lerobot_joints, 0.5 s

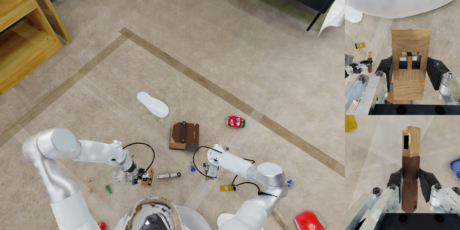R joints 4 46 -86 74 -38 27 -38, 382 -286 44, -7 1 -100, 21 98 0, 24. L joints -57 -68 135 -109 21 -23 -9, 298 82 268, -22 -44 -87, 10 88 -47, 44. Camera 80 -30 1531, 43 -2 -90, -1 -100 2
{"right_j1.pos": 3.8, "right_j2.pos": 46.5, "right_j3.pos": -86.1, "right_j4.pos": 74.3, "right_j5.pos": -38.4, "right_j6.pos": 26.7, "right_j7.pos": -37.5, "right_grip.pos": 25, "left_j1.pos": -57.1, "left_j2.pos": -68.3, "left_j3.pos": 134.9, "left_j4.pos": -109.3, "left_j5.pos": 21.0, "left_j6.pos": -23.2, "left_j7.pos": -9.5, "left_grip.pos": 46}

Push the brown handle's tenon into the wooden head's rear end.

{"right_j1.pos": 8.7, "right_j2.pos": 45.9, "right_j3.pos": -83.6, "right_j4.pos": 81.3, "right_j5.pos": -32.7, "right_j6.pos": 27.3, "right_j7.pos": -43.1, "right_grip.pos": 0, "left_j1.pos": -57.1, "left_j2.pos": -68.3, "left_j3.pos": 134.9, "left_j4.pos": -109.3, "left_j5.pos": 21.0, "left_j6.pos": -23.2, "left_j7.pos": -9.5, "left_grip.pos": 0}
